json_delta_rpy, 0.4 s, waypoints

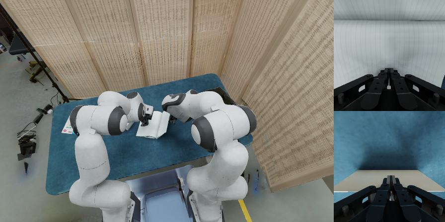R 474 -89 125, 10 41 -91, -97 24 0, 2. L 519 76 22, -5 -17 -98, -97 25 0, 1. Camera -178 -39 1191, 56 -3 -83, -8 -100 -2

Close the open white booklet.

{"right": {"position": {"x": 14.0, "y": 52.7, "z": 16.3}, "rotation": {"roll": -0.1, "pitch": 0.2, "yaw": -0.1}, "grip": 0.00}, "left": {"position": {"x": 0.3, "y": 2.0, "z": 4.8}, "rotation": {"roll": -0.4, "pitch": 0.0, "yaw": 0.0}, "grip": 0.00}}
